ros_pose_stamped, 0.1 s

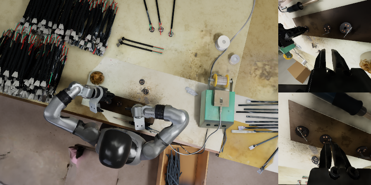R 170 -31 26, 10 3 -99, -36 93 -1, 4. L 200 107 79, 14 -54 -83, 18 84 -51, 13. Camera 112 -58 1452, 10 3 -99, 28 -96 0
right_pose: {position: {x: 0.1705, y: -0.0311, z: 0.0256}, orientation: {x: -0.184, y: 0.982, z: 0.007, w: 0.052}}
right_gripper: {position: 0.0040}
left_pose: {position: {x: 0.1997, y: 0.1075, z: 0.0789}, orientation: {x: 0.069, y: 0.954, z: -0.276, w: 0.094}}
left_gripper: {position: 0.0128}

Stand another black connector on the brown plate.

right_pose: {position: {x: 0.1698, y: -0.0314, z: 0.0263}, orientation: {x: -0.184, y: 0.981, z: 0.006, w: 0.052}}
right_gripper: {position: 0.0126}
left_pose: {position: {x: 0.1997, y: 0.1075, z: 0.0788}, orientation: {x: 0.069, y: 0.954, z: -0.276, w: 0.094}}
left_gripper: {position: 0.0135}
